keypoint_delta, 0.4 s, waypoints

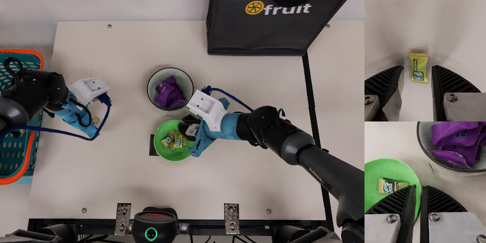R 2 653 177, -64 74 22, 49 17 85, 6. L -267 675 190, -1 100 0, 68 0 -73, 32. Camera 847, -1 96 27, 100 1 0

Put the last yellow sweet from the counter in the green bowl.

R500499502504502502497500491 L501516499503501499497499506
